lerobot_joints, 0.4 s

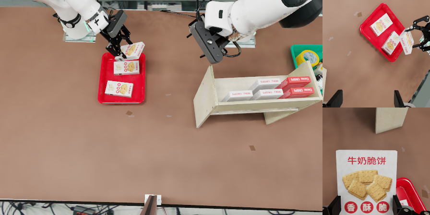R joints 30 -22 22 -155 56 161 -67, 320 -139 259, 22 53 -82, 94 -34 4, 75. L joints -15 6 -15 -88 -26 90 17, 440 138 468, -26 -38 -89, -66 -60 45, 80. Camera 866 21 1045, -32 0 -95, -2 100 1
{"right_j1.pos": 30.4, "right_j2.pos": -21.6, "right_j3.pos": 22.0, "right_j4.pos": -154.8, "right_j5.pos": 55.7, "right_j6.pos": 161.4, "right_j7.pos": -67.1, "right_grip.pos": 85, "left_j1.pos": -14.5, "left_j2.pos": 5.8, "left_j3.pos": -15.1, "left_j4.pos": -87.8, "left_j5.pos": -25.7, "left_j6.pos": 90.0, "left_j7.pos": 17.4, "left_grip.pos": 90}

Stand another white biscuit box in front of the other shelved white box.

{"right_j1.pos": 35.8, "right_j2.pos": -22.6, "right_j3.pos": 18.3, "right_j4.pos": -154.8, "right_j5.pos": 67.8, "right_j6.pos": 166.3, "right_j7.pos": -74.7, "right_grip.pos": 84, "left_j1.pos": -16.8, "left_j2.pos": 6.5, "left_j3.pos": -17.0, "left_j4.pos": -90.0, "left_j5.pos": -32.9, "left_j6.pos": 96.0, "left_j7.pos": 5.5, "left_grip.pos": 90}
